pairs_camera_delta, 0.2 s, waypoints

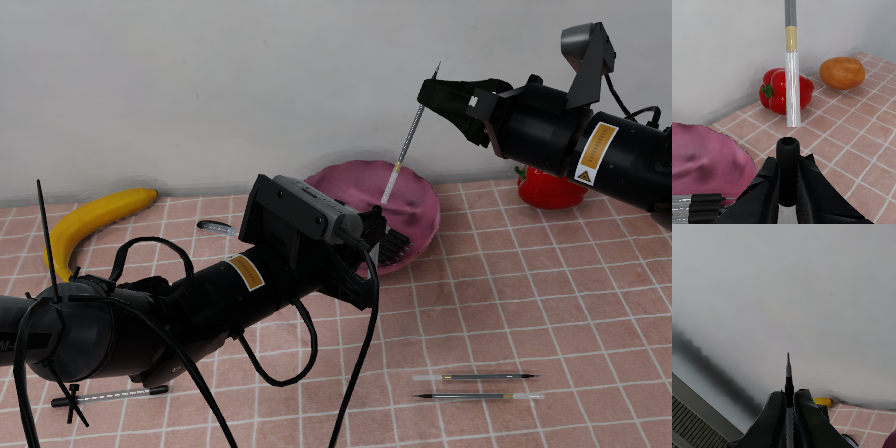R 91 -115 502, -76 -41 50, 54 1 84, 4. L 33 3 538, 75 -35 56, 66 43 -62, 8. Camera 557, -7 -70 -71

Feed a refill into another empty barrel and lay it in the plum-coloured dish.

R: position x=-2 y=-11 z=-14 rotation rx=+3.1 ry=-1.9 rz=+0.2 grip=-4 | L: position x=-1 y=-8 z=-6 rotation rx=+1.6 ry=+0.4 rz=-0.5 grip=-8
